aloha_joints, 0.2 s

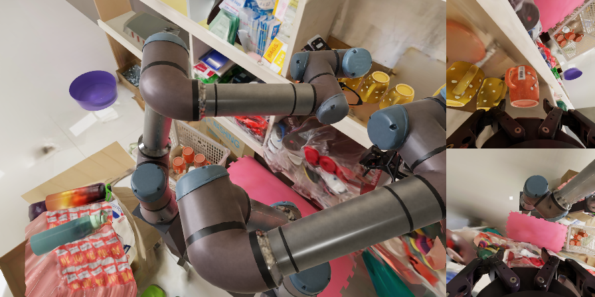R joints 45 -125 105 -70 -90 -45, 253 -344 1077, 0 0 -100, -1 100 0, 88. L joints 35 -74 79 -94 -41 -90, 620 -26 1069, 63 44 -64, -57 82 0, 88. Camera -248 -144 1723, 49 28 -82, 49 -87 0
[0.606, -1.296, 1.377, -1.640, -0.708, -1.568, 1.00, 0.789, -2.178, 1.836, -1.216, -1.573, -0.781, 1.00]

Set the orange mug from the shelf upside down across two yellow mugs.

[0.614, -1.291, 1.392, -1.666, -0.708, -1.556, 1.00, 0.789, -2.178, 1.836, -1.216, -1.573, -0.781, 1.00]
